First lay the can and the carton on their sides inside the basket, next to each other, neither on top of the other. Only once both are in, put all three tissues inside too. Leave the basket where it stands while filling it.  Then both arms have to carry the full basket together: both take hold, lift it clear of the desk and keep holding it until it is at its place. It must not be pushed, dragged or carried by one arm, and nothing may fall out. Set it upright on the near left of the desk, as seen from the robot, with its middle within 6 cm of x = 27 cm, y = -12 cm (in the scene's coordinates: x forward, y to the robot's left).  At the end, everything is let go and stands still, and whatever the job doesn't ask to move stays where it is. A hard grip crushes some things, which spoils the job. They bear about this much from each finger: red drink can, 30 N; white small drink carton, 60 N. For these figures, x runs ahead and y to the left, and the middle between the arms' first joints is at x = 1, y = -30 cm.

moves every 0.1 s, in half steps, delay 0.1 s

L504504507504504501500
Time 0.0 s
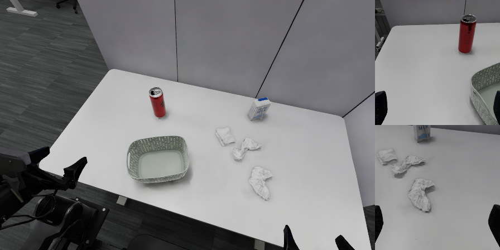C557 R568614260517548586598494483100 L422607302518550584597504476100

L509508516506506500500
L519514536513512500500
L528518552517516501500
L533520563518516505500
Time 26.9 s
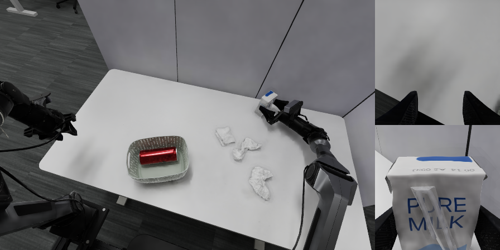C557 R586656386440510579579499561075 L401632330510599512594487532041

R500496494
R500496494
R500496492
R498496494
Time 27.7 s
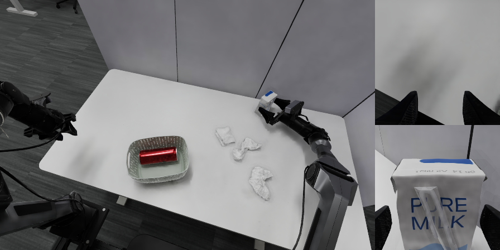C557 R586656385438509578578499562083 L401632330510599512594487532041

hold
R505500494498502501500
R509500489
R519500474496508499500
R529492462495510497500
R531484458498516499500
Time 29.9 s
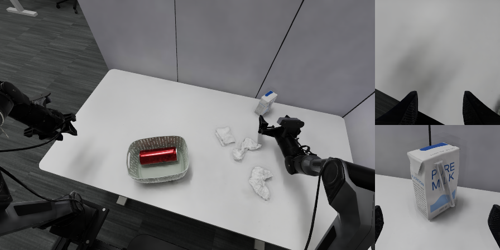C557 R586651365499521598600503501099 L401632330510599512594487532041

R480498495498530499500
R478498496496530499500
R476498495494530502500
R472496496486520515500
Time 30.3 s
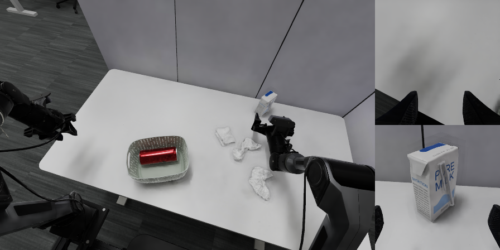C557 R583651366515522596599502485099 L401632330510599512594487532041

R470496496481512528500
R473494500476498538500
R476490503474490541500
R478488504471486538500
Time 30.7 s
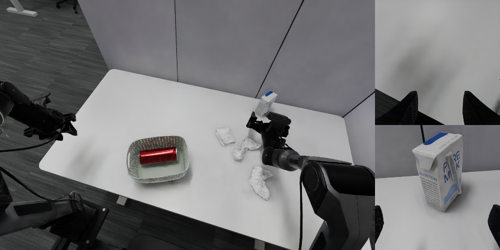C557 R579651365516534593597514478099 L401632330510599512594487532041

R480490504469486530500
R480490502466490520500
R481490499465494514500
R483490499466500504500
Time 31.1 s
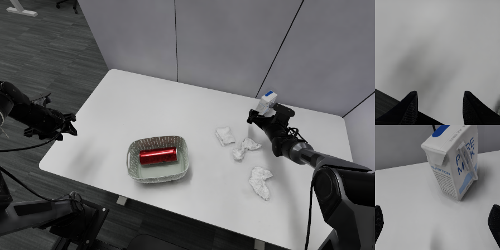C557 R576650367504551586594527480099 L401632330510599512594487532041

R485490498466504497500
R485490498467508487500
R480488497470512482500
R487486498476520474500
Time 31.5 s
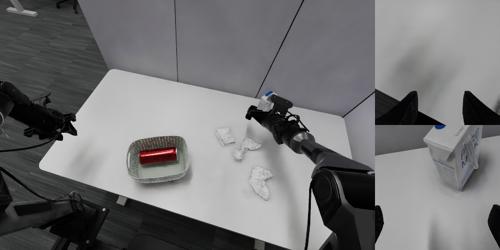C557 R574650367506566575594521473099 L401632330510599512594487532041

R491488498482526468500
R494490500489530462500
R495496497492532459500
R497496497500532456500
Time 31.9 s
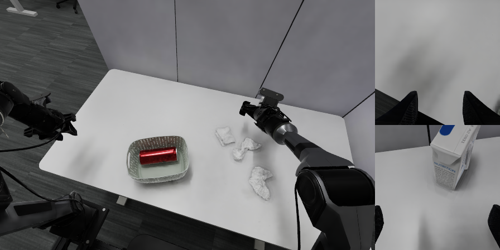C557 R571647368527569567592502461099 L401632330510599512594487532041

R501492498508532456500
R503488497516532456500
R502484499521528456500
R500480500527524457500
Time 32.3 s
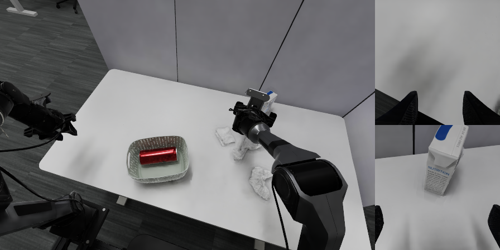C557 R570647368551558564584484447099 L401632330510599512594487532041

R500478500531522458500
R498476501536518458500
R498476501538514460500
R498478501529510471500
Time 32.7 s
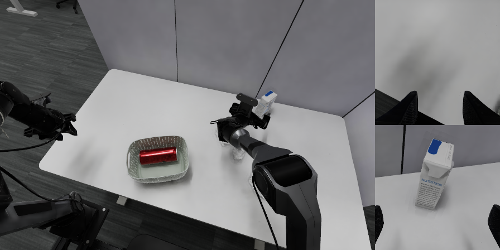C557 R569646369567535565574476437099 L401632330510599512594487532041

R500480500518506482500
R501482498510504491500
R501482498507502494500
R501486498505502494500
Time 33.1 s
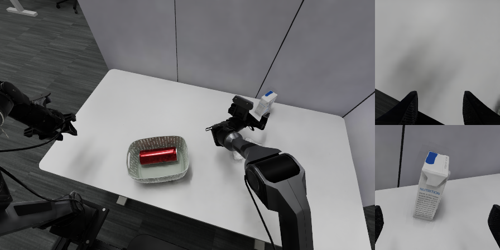C557 R569645370571524566570476433099 L401632330510599512594487532041

R501488496505502494500
R501490496
R499494498
hold
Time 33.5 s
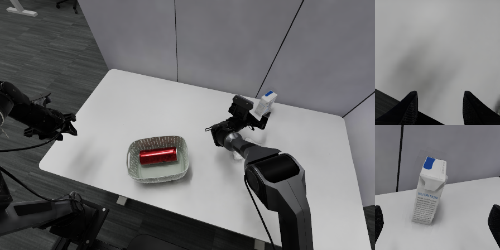C557 R569643369572521566569476432099 L401632330510599512594487532041

hold
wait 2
R499502498495500506491
R500504500490500509491
R500508500481498522482
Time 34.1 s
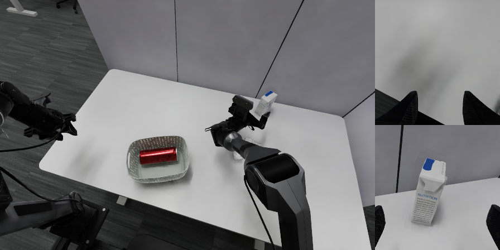C557 R569643369572522566569476432094 L401632330510599512594487532041

R499504502476496532482
R497500505474492541482
R500498506476490545484
R500500506479486548490
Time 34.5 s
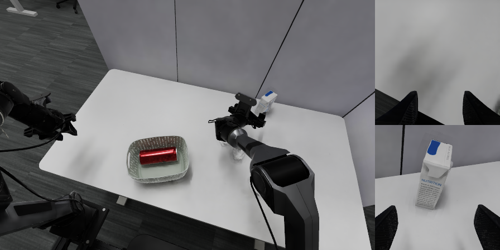C557 R569645369566541563574478437068 L401632330510599512594487532041

R496500507480484547500
R494498508487480548500
R490498509491476548500
R489496512498474549500
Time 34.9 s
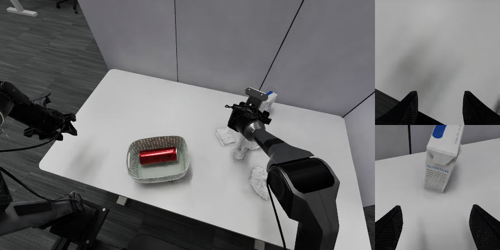C557 R569647369549563561582490444062 L401632330510599512594487532041

R490498509501474546500
R490498507507476544500
R488494508512476540500
R488490510519478536500
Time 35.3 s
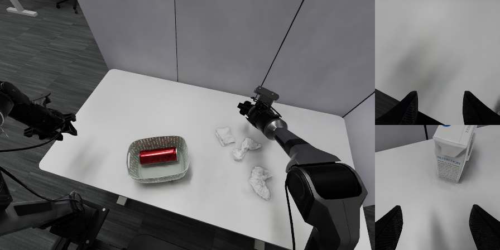C557 R569649369526573563588509453062 L401632330510599512594487532041

R491486513524482533500
R494482514529486527500
R496480514532490524500
R498478515534494517500
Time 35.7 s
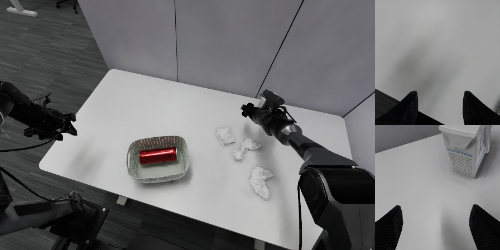C557 R567650369508571570589528463062 L401632330510599512594487532041

R500476515537498512500
R503474516537502506500
R508474514537508500500
R513474515537514491500
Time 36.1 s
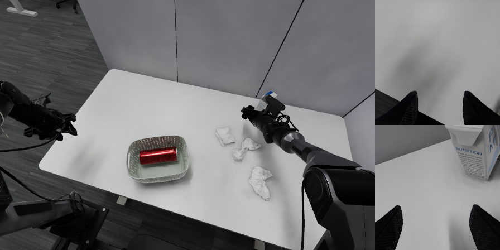C557 R566651369501561580587539469062 L401632330510599512594487532041

R514476513535516486500
R512482511531518478500
R513488509528522475500
R516490506524526468500
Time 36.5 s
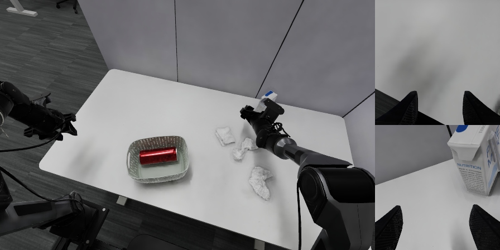C557 R566649371510547588588537470062 L401632330510599512594487532041

R518492503523528464500
R521492500518532461500
R523492500515536460500
R523488502513538459500
